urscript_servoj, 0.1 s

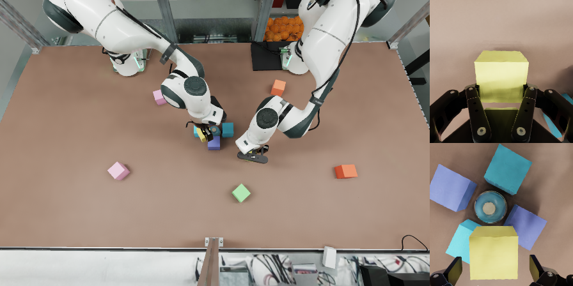R joints 20 37 30 -94 -23 127 -61, 485 -41 118, 1 0 -100, 87 49 1, 88. L joints -18 36 -15 -102 14 137 -28, 567 186 60, 1 0 -100, -23 -97 0, 58. Camera 830 28 935, -33 -2 -94, 0 100 -2
servoj([0.3476, 0.6501, 0.5201, -1.6437, -0.3974, 2.2089, -1.0667]) # right
rq_move(1) # right
servoj([-0.3168, 0.6350, -0.2647, -1.7772, 0.2520, 2.3905, -0.4849]) # left
rq_move(88) # left

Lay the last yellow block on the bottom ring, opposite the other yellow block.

servoj([0.3158, 0.4552, 0.5478, -1.8421, -0.3008, 2.2274, -0.8509]) # right
rq_move(0) # right
servoj([-0.2968, 0.4920, -0.3476, -1.8666, 0.2353, 2.3223, -0.3540]) # left
rq_move(206) # left
